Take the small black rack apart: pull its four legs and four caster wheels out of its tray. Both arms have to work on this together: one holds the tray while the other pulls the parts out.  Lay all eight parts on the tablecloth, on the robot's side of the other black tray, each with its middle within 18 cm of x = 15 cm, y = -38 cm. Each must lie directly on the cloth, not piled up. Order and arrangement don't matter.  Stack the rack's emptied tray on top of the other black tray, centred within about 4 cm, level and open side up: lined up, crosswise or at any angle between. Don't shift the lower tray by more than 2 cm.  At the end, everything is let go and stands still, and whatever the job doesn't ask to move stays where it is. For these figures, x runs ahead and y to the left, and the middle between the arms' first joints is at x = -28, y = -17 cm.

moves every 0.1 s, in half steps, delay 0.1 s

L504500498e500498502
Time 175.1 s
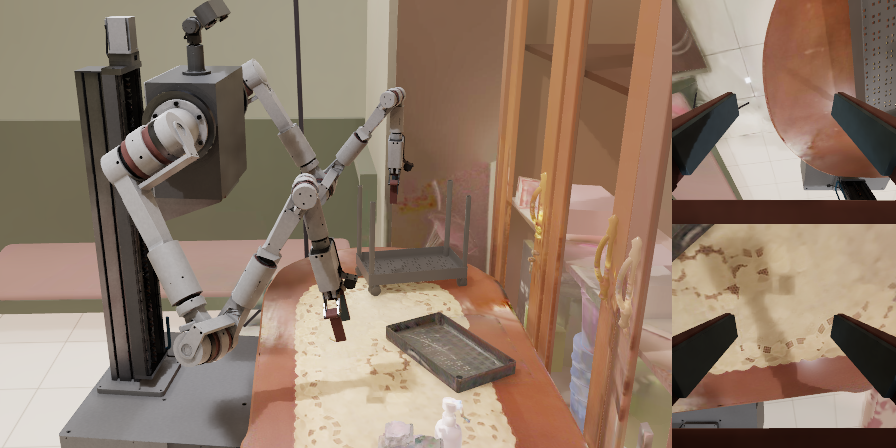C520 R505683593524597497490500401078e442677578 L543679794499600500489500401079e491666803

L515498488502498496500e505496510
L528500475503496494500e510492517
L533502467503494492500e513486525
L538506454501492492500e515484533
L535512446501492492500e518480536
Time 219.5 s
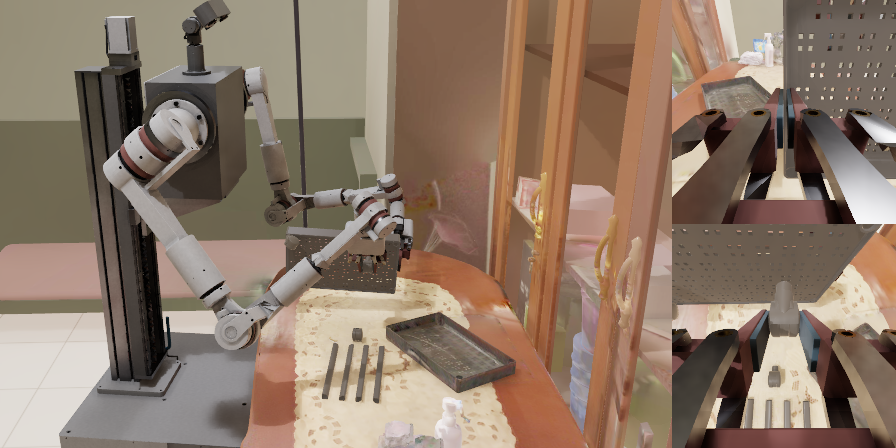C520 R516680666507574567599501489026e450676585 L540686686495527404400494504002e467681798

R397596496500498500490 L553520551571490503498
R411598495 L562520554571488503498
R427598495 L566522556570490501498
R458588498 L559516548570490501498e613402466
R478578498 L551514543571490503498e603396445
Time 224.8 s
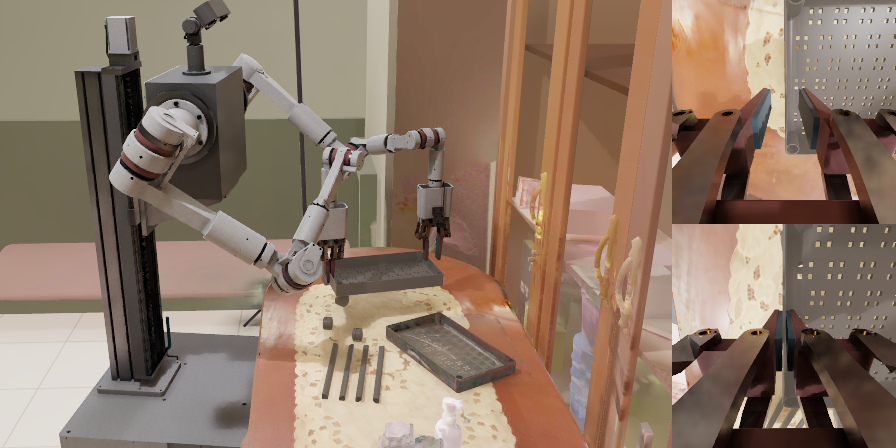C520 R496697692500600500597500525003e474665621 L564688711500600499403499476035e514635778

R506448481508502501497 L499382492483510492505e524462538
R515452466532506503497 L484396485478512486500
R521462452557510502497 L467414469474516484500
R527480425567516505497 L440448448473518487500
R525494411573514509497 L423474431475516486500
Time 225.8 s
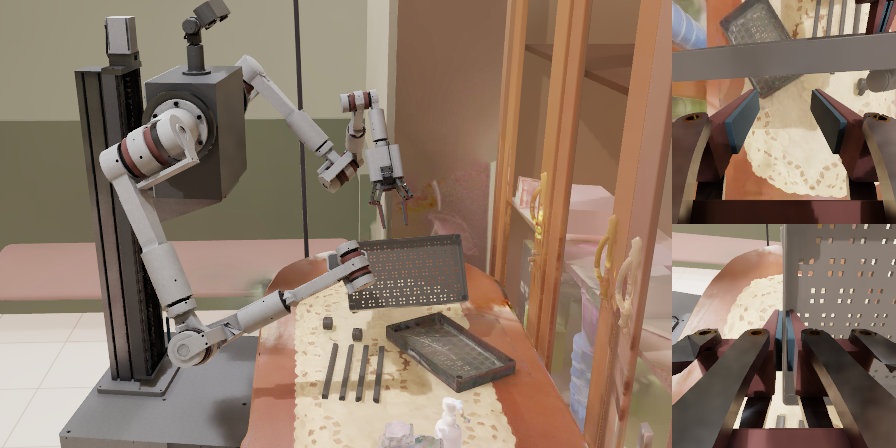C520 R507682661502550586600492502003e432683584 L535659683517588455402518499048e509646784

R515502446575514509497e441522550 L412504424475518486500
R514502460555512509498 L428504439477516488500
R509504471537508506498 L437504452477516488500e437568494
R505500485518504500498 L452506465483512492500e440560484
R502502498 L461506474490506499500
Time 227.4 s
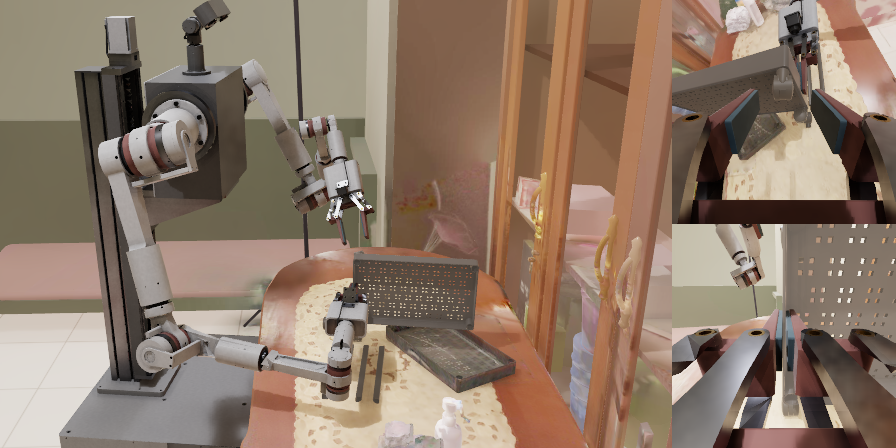C520 R510683650510500599599501490003e418687592 L512660663517570431406532509048e492665781

L509532473
L511536469e467522473
L507532473e463524472
L504524478
L503514488500500500460
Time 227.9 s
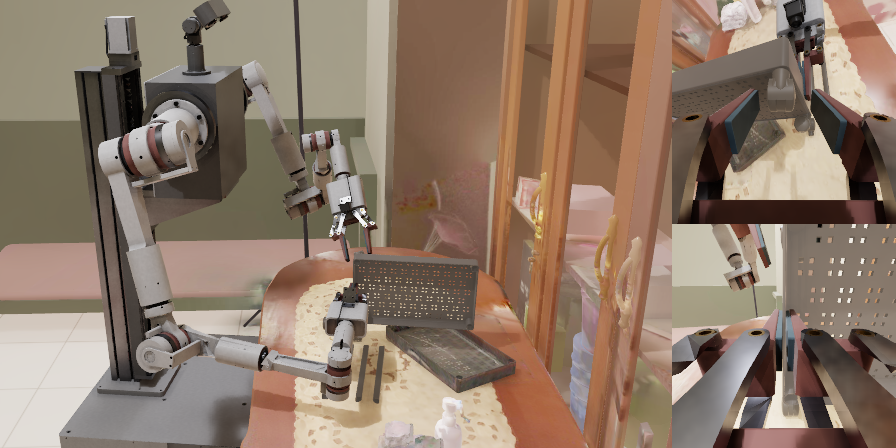C520 R510683650510500599599501490003e418687592 L514668656517570431406532509048e487668777

L501508494500502500460
L500504496500502500464e487508489
L500500498500500500476e487508487
L500500498500500500476
L500500500500500500476
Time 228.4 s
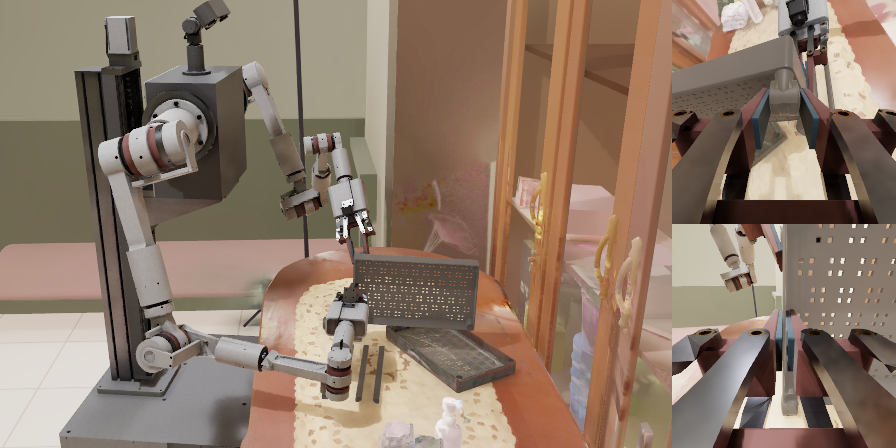C520 R511683649511500599599501489003e418687592 L515669655517570431406532509025e485670776

L501500512
L502500524
L503502532
L505502534
L504502518e488510503
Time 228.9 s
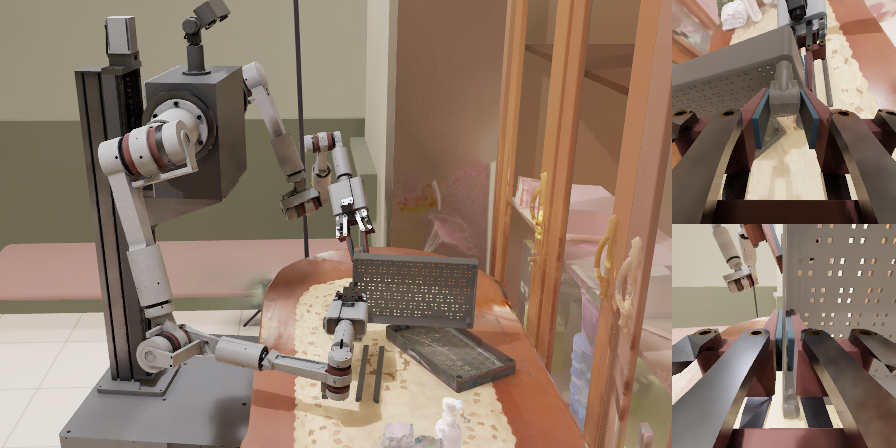C520 R510682650510500599599501490003e419687592 L515669659517570430406532509025e484670778

L501500506e489506493
hold
hold
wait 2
L504508518500500504490
L507516533501500510490
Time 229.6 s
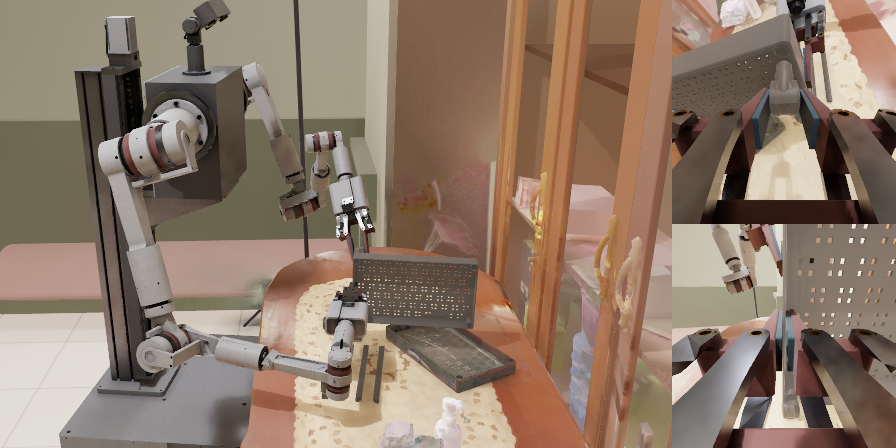C520 R510682650510500599599501490003e419687592 L515670662516570431406531510025e483672780

L514548537502500516490
L520576536502500520490
L524606542504498522490
L528618543504498522490
L524622540504498522490
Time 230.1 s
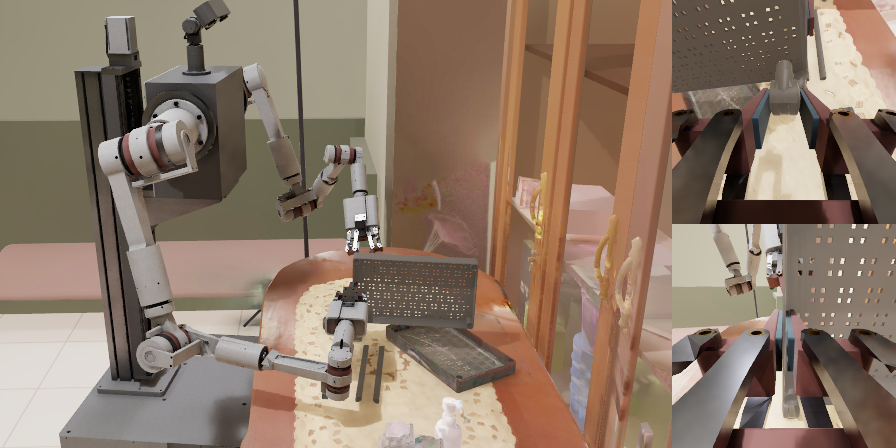C520 R510682650510500599599501490003e419687592 L520688671504573432402516510025e479675789

L519614530502498522490
L510596517502500518490
L505580510503498512490
L500554504501498506490
L498538502
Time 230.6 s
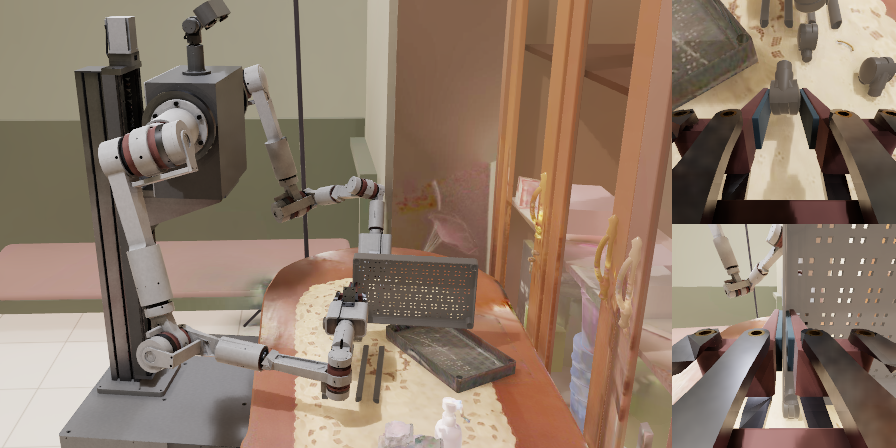C520 R510682650510500599599501490003e419687592 L523713676494574433400500510025e475678795

L500520502500500500516
L500510502502500500516
L500502500500500500514
hold
hold
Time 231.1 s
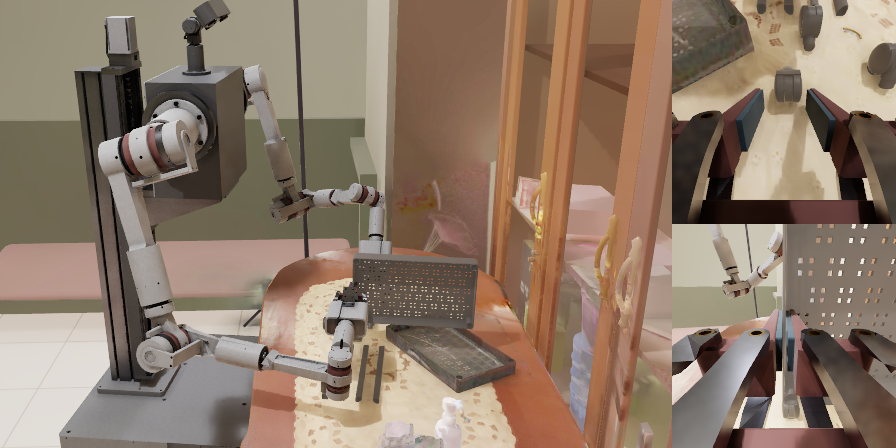C520 R510682650510500599599501490003e419687592 L523717677494574433400500509039e474679796

hold
L500486500
L500470500
L499446494500500504509
L497430490501500508509
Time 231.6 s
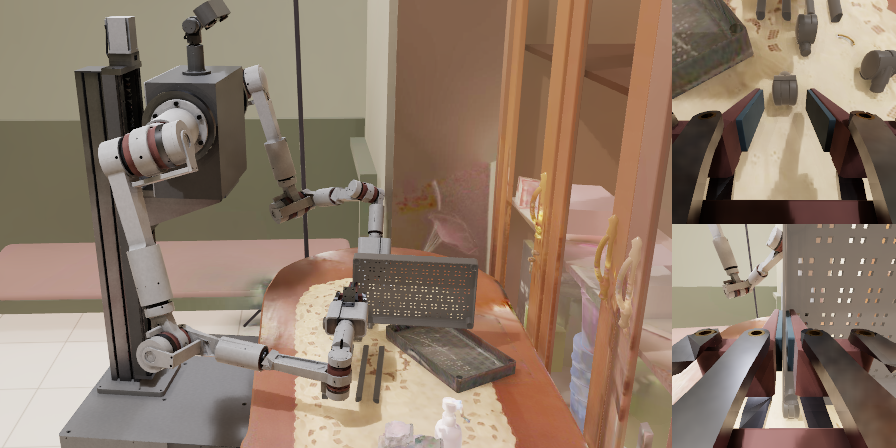C520 R510682650510500599599501490003e419687592 L522712677492575434400498509042e476678794

L492428477501500510506
L488430461501500512500
L485446451499500512500
L483462449499500512500e533472465
L486476459501502512500e534472476
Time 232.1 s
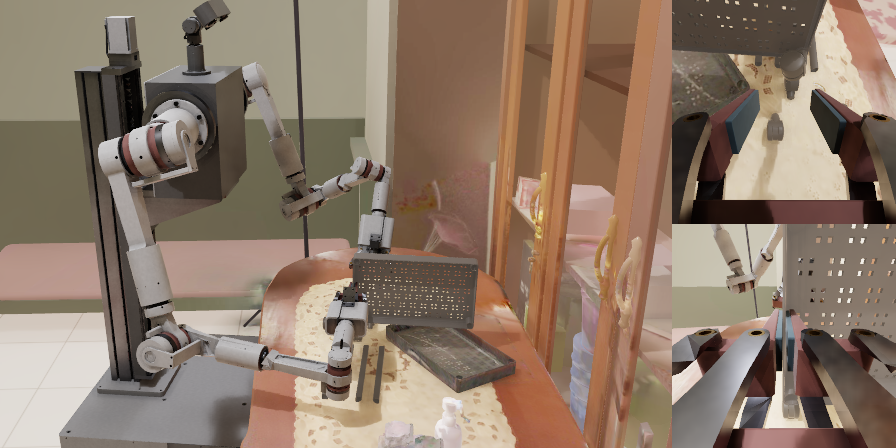C520 R510682650510500599599501490003e419687592 L519697668485573434401488509047e483673786

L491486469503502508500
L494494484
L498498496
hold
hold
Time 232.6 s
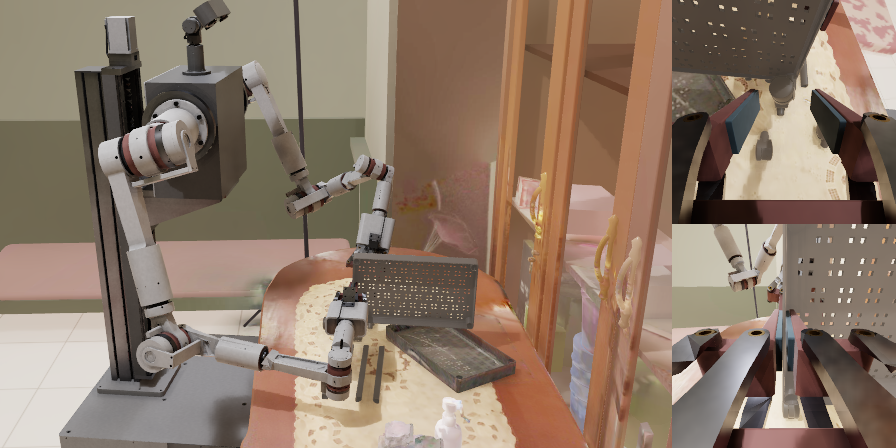C520 R510682650510500599599501490003e419687592 L517694663480573435402482510047e487669781

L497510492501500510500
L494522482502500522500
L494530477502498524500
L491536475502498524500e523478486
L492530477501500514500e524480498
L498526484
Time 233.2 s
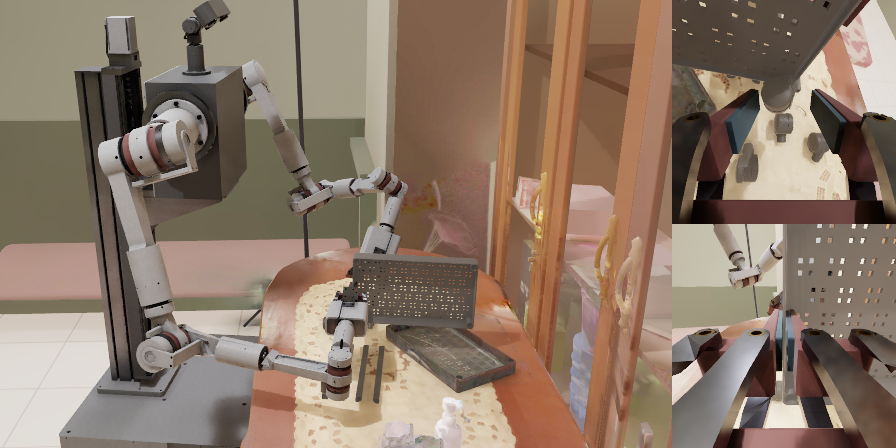C520 R510682650510500599599501490003e418687592 L515701658468569435407465509047e489666777

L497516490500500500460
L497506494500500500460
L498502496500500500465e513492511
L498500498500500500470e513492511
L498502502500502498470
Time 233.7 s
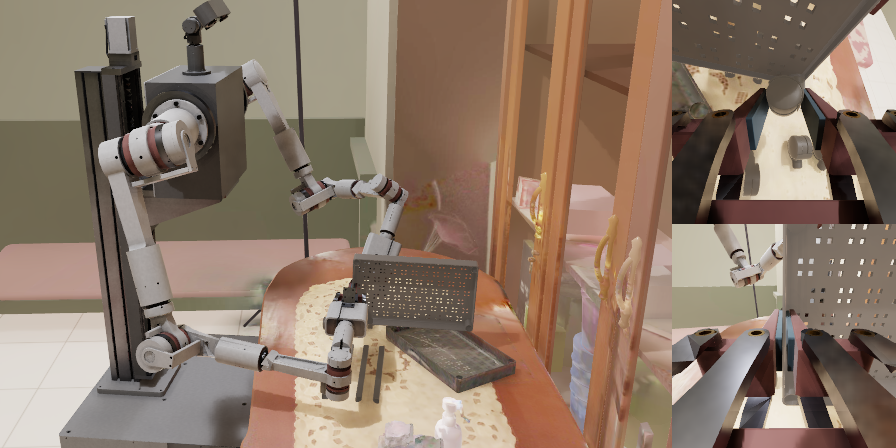C520 R510683650510500599599501490003e418687592 L515704656468569436407464508031e491665777

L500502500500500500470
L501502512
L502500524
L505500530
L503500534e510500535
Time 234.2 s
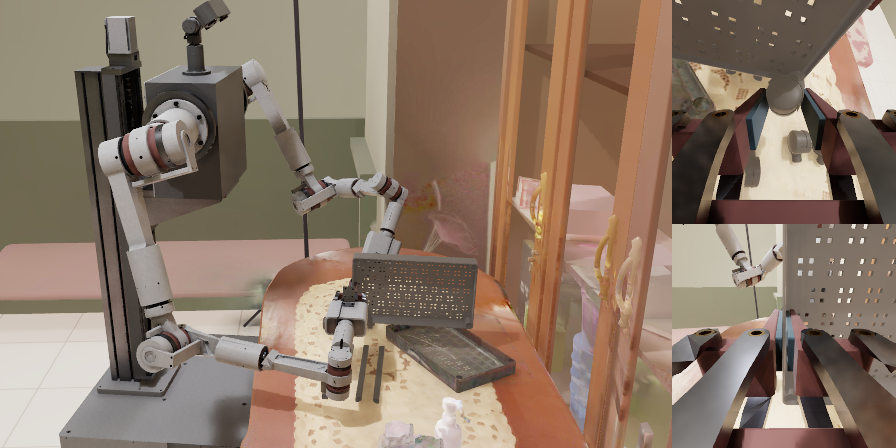C520 R510682650510500600600501490003e418687592 L515703658468569436407464509031e492665780

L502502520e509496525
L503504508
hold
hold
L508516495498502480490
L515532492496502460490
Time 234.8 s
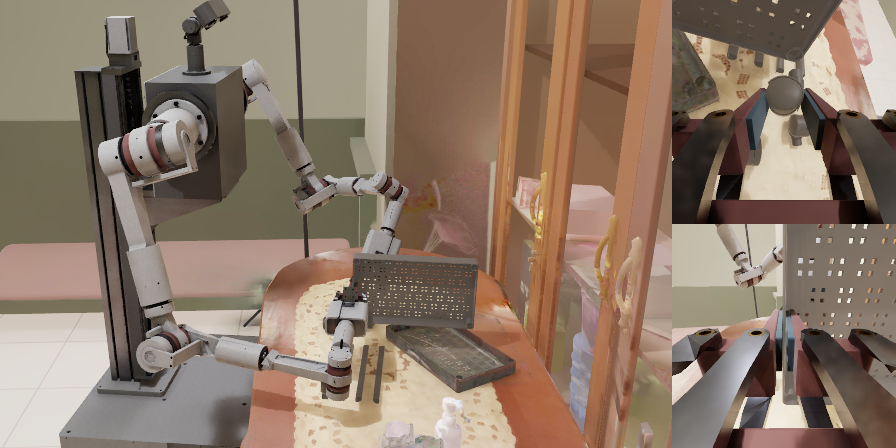C520 R510682650510500599599501490003e419687592 L516704662470570435406467509031e491666785

L514546495495500454490
L510558495495500452490
L500550498497502474490e442542500
L494536501e454530483
L500516496498498502516
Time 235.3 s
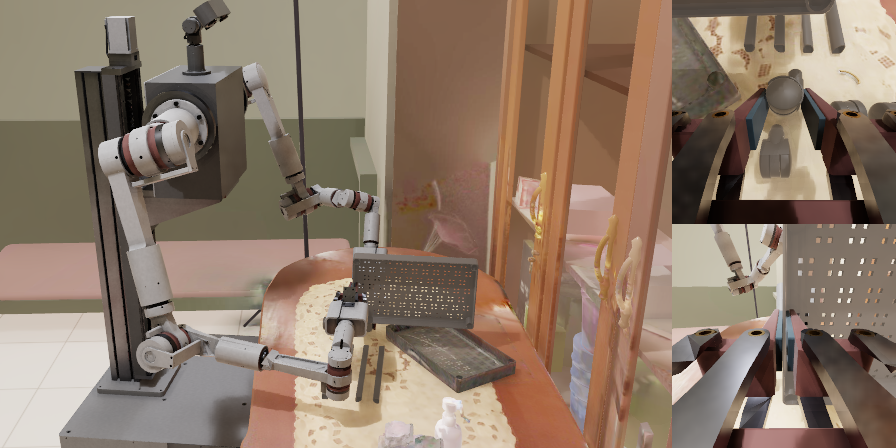C520 R510682650510500599599501490003e419687592 L519716661493574434401500510031e482674789

L498506500500500500516
L500502500500500500514
Le491504493
Le491504493
hold
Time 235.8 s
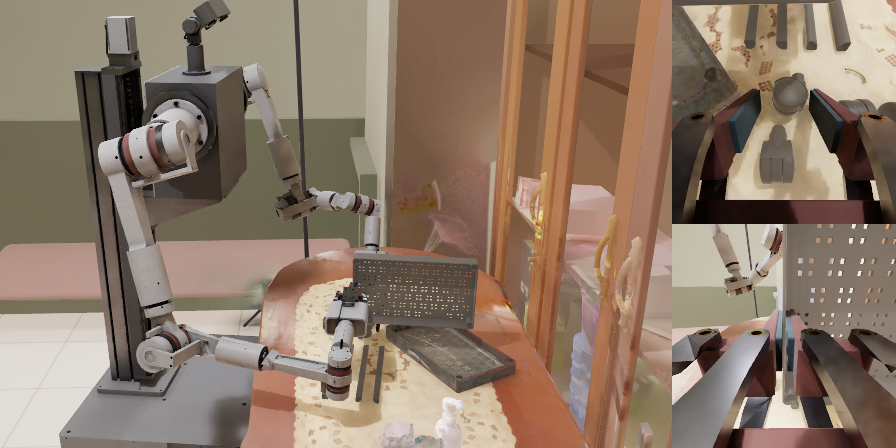C520 R510682650510500599599501490003e419687592 L519717660493574433400500510045e479675787

hold
hold
L498480500
L500460502
L505434512506500499500
L508414523512500499500
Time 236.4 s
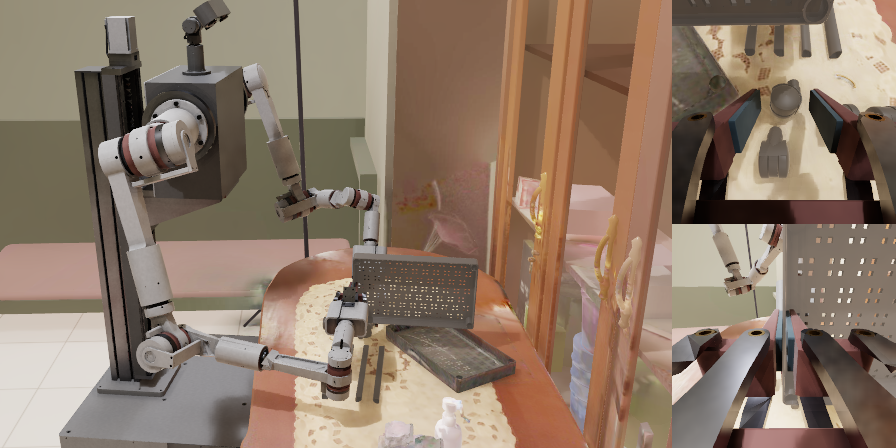C520 R510682650510500599599501490003e419687591 L519712662493575434400499510045e481674787

R508502497488500501498 L517422551516500496500e540472496
R516504494474500503498 L524436578520500496500e541470510
R523502492454500503498 L530448596522500496500
R527504489436498504498 L535460607522500496500
R535504484430498505498 L532470597524500498500
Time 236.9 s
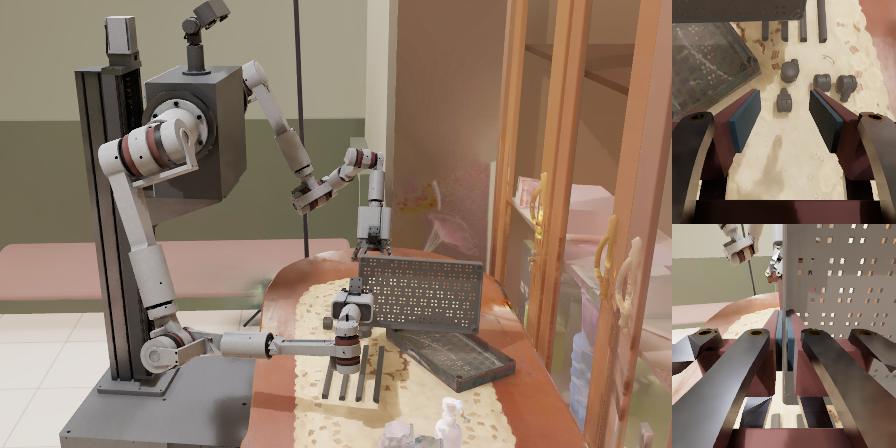C520 R514684649510527596599502489003e425684585 L523695680494586449401499510045e491667789

R544506479428500505498 L526474580524500498500
R550514477426500503497 L520480558518500496500
R548520481428498503497 L514486541512498497500e512488501
R543524484428498505497 L506492519506498499500e501498494
R537530484430498505497 L502498504
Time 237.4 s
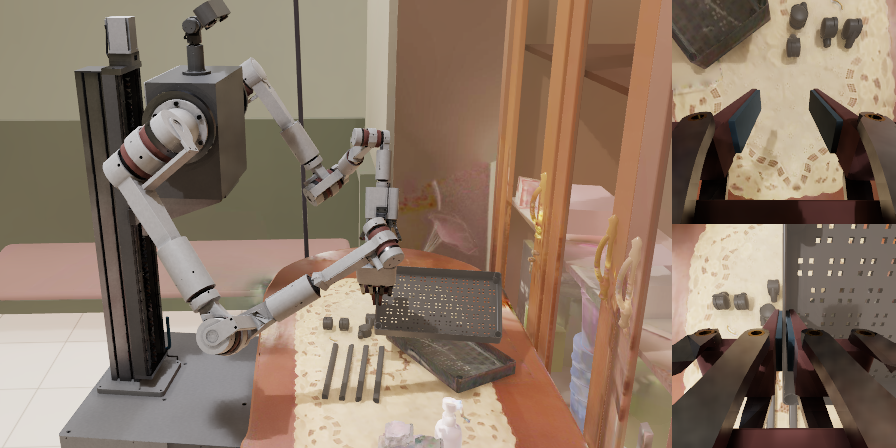C520 R525689643505582556599501489003e452672576 L529690698496593464400500510045e499660794

R525540489430498505497
R523544494430498505497
R514544501452498505497
R506542501472500503497e518498542
R502536502486500501497e499512526
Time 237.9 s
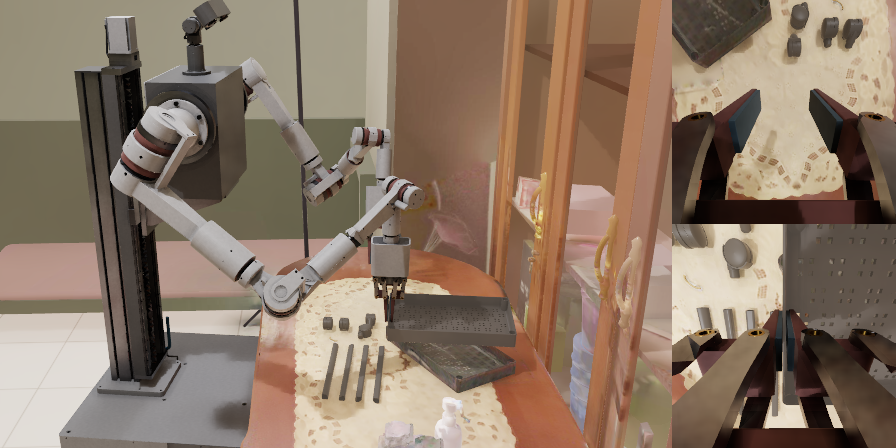C520 R531700640501600504599500490003e473661586 L529689698496593464400500510045e499660793

R499534506 Le493506491
R498530500 Le493506489
R500524498
R500518500
R500512500
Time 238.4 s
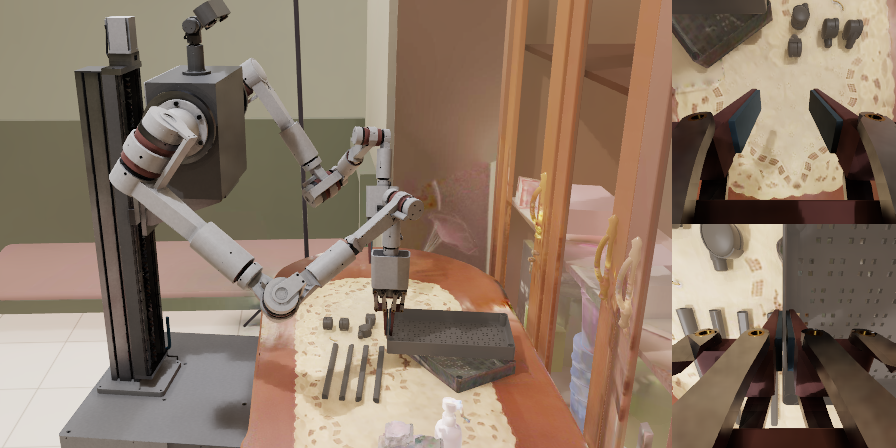C520 R530708641500600501600500491003e472664589 L529689698496593464400500509045e498660792

R500508500
R500506500
hold
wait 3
R498498500500502500514
R498496500500502500507
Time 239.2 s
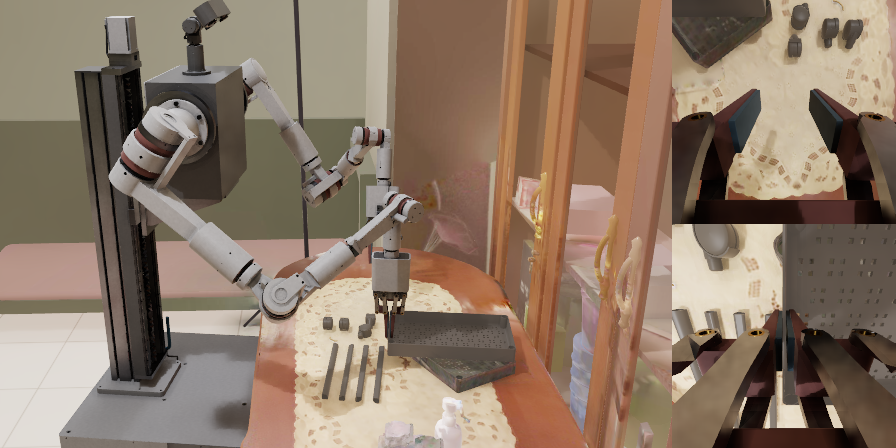C520 R531709641500600500600500490004e472664589 L529689698496593464400500509045e498660792

R500480500500500500510
R502464500500500500505
R500440498500500498521
R495420494500500498519
R483426474502500498512
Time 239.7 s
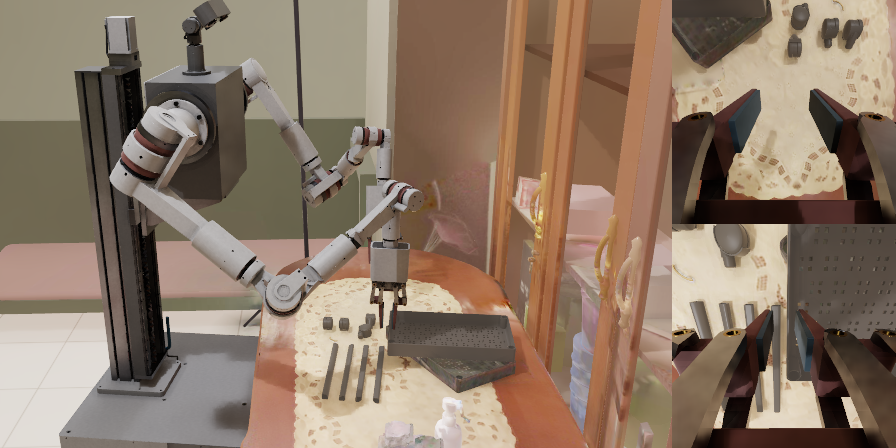C520 R530700639499600499599501490025e473662588 L529689698496593464400500509045e498660792

R469438455
R460458442e479508472
R456472440e471514471
R463482453
R475488466
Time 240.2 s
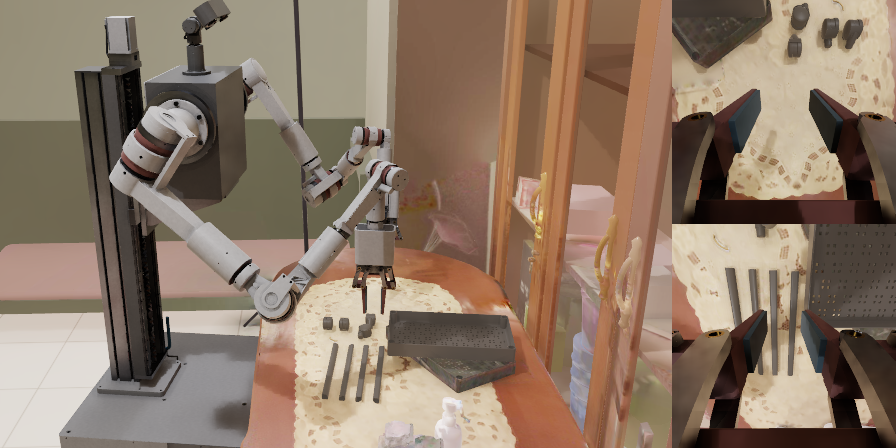C520 R520687628500600500600500490031e472661582 L529689698496593464400500509045e498660792

R488494483
R498498496
hold
hold
hold
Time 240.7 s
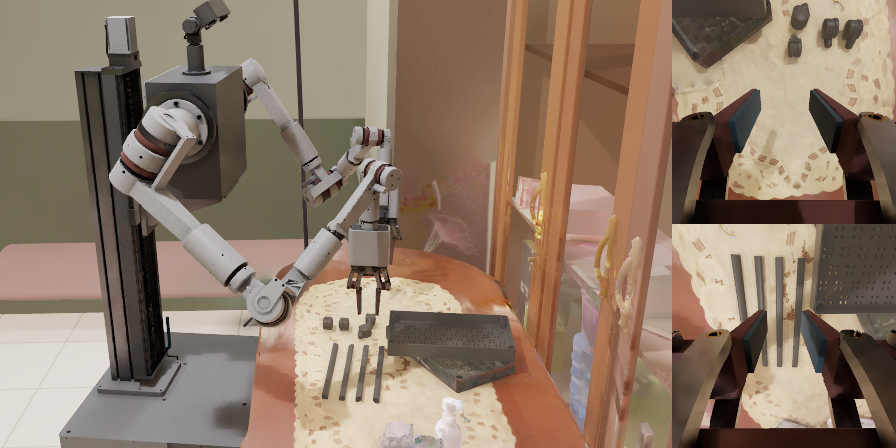C520 R518686624500600500600500490031e470661579 L529689698496593464400500509045e498660792

hold
hold
hold
hold
hold
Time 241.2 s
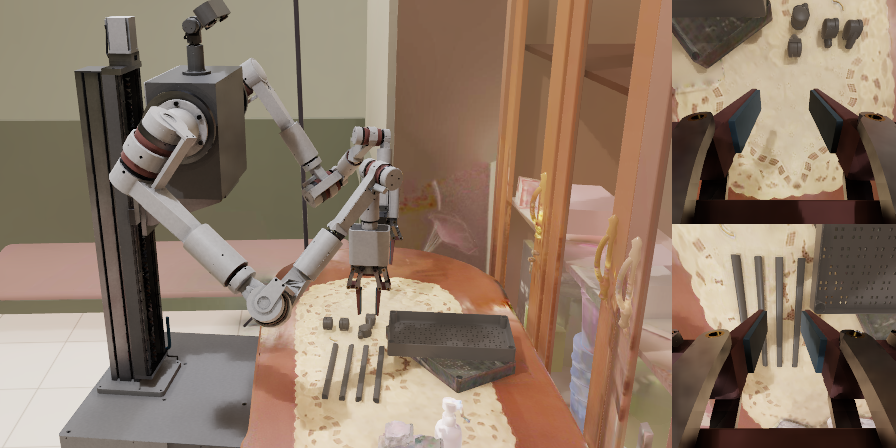C520 R518686624500600500600500490031e470661579 L529689698496593464400500509045e498660792

hold
hold
hold
hold
hold
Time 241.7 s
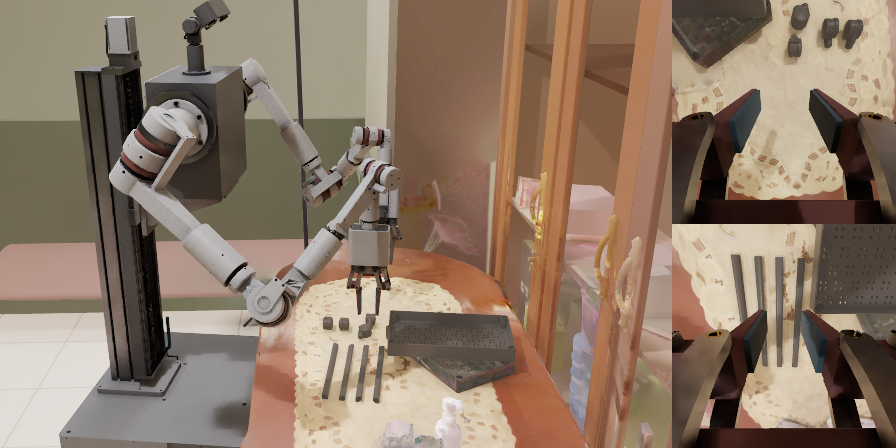C520 R518686624500600500600500490031e470661579 L529689698496593464400500509045e498660792

done
